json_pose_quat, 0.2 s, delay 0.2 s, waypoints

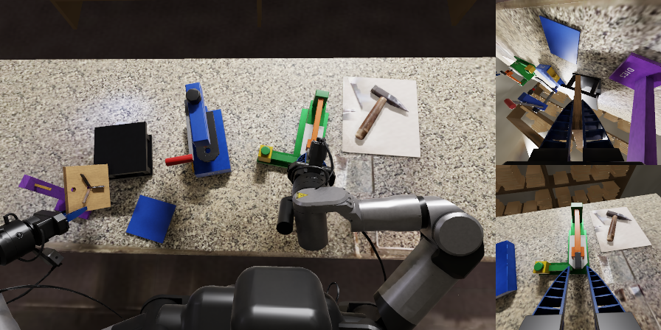R 433 -136 183, 71 -13 -69, -19 -98 -1, 32. L 280 521 173, 54 -43 -72, 9 89 -45, 14. Camera 147 1 1083, 28 5 -96, 2 -100 -4
{"right": {"position": [0.433, -0.136, 0.183], "rotation": [0.035, 0.916, -0.089, 0.390], "gripper": 0.032}, "left": {"position": [0.280, 0.521, 0.173], "rotation": [0.287, -0.024, 0.928, -0.238], "gripper": 0.014}}

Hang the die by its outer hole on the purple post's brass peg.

{"right": {"position": [0.433, -0.135, 0.183], "rotation": [0.037, 0.914, -0.088, 0.394]}, "left": {"position": [0.265, 0.555, 0.197], "rotation": [0.194, 0.103, 0.967, -0.128], "gripper": 0.000}}
